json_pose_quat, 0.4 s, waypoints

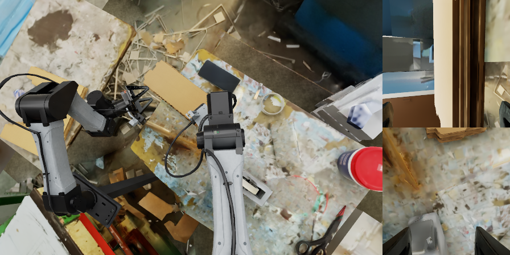R 392 11 180, 4 12 -99, 95 -31 -1, 55. L 402 341 49, 84 -50 -24, -26 3 -97, 91. Camera 361 -26 807, 2 19 -98, 51 -85 -15
{"right": {"position": [0.392, 0.011, 0.180], "rotation": [0.040, -0.809, -0.585, -0.051], "gripper": 0.055}, "left": {"position": [0.402, 0.341, 0.049], "rotation": [0.277, -0.425, 0.662, -0.552], "gripper": 0.091}}

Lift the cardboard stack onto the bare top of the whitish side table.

{"right": {"gripper": 0.056}, "left": {"position": [0.389, 0.331, 0.038], "rotation": [0.257, -0.411, 0.669, -0.564], "gripper": 0.092}}
